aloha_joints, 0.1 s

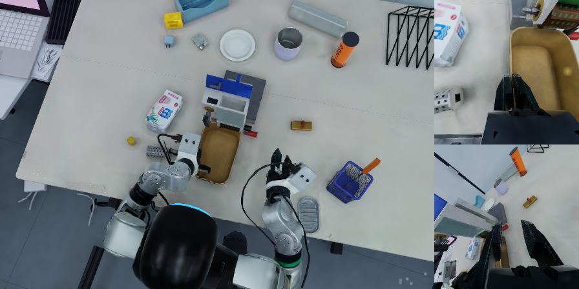R joints -7 -25 -9 -50 98 34 -66, 294 -147 148, 92 8 -38, -18 -78 -60, 31. L joints -20 17 -13 -31 -83 64 76, 282 75 40, 68 -8 -73, -2 -100 9, 3. Camera -1 -63 1130, 27 8 -96, 26 -96 0
[-0.344, 0.298, -0.225, -0.541, -1.445, 1.116, 1.326, 0.04, -0.117, -0.443, -0.152, -0.864, 1.704, 0.590, -1.155, 0.38]

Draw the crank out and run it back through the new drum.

[-0.433, 0.305, -0.225, -0.401, -1.367, 1.097, 1.223, 0.01, -0.301, -0.299, -0.062, -0.820, 1.764, 0.434, -1.506, 0.37]
